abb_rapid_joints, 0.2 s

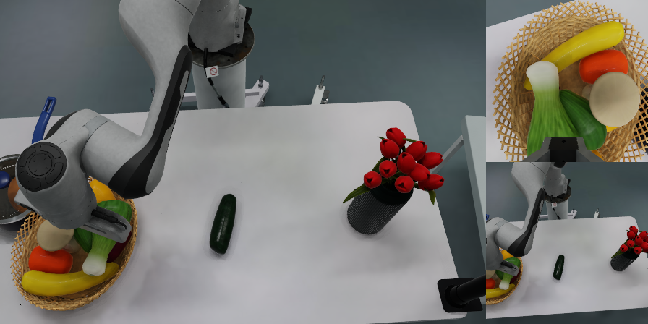R joints 28 47 -37 -83 21 120 36, 718 -15 170, -1 -13 -99, -3 -99 13, 0. Camera 894 368 967, -45 -13 -88, -30 96 1
MoveAbsJ [27.8,46.7,-36.6,-82.6,21.4,120.4,35.8], vmax, fine, tool0;
g_MoveTo 0.0;

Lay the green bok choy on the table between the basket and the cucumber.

MoveAbsJ [27.9,46.7,-36.8,-82.5,21.2,120.2,36.0], vmax, fine, tool0;
